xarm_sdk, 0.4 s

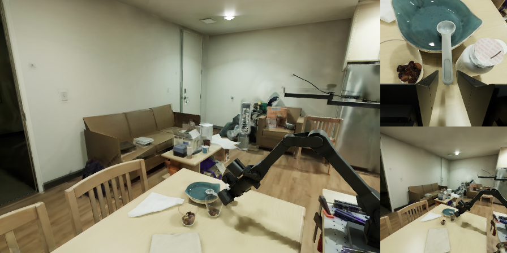R 524 -50 56, 57 -19 -80, -29 -96 2, 29. Camera 237 746 624, 52 -82 -25, -84 -54 1
arm.set_servo_cartesian([523.6, -50.5, 56.3, 178.8, -36.8, -16.2])
arm.set_gripper_position(284)

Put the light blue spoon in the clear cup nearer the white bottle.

arm.set_servo_cartesian([529.6, -52.2, 50.7, 178.8, -36.6, -16.0])
arm.set_gripper_position(289)
